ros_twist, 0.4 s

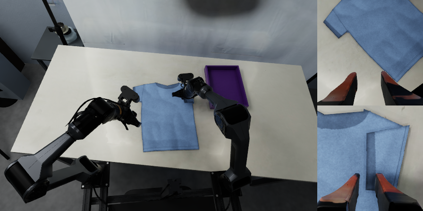R 434 -107 41, 29 8 -95, 20 -98 -2, 25. L 222 146 219, 36 -24 -90, -56 -83 0, 35. Camera -104 21 952, 46 1 -89, 7 -100 2

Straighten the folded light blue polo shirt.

right_twist: {linear: {x: -0.005, y: -0.002, z: -0.028}, angular: {x: -0.01, y: 0.03, z: -0.01}}
right_gripper: {position: 0.024}
left_twist: {linear: {x: -0.001, y: -0.004, z: 0.003}, angular: {x: 0.00, y: 0.00, z: -0.01}}
left_gripper: {position: 0.036}
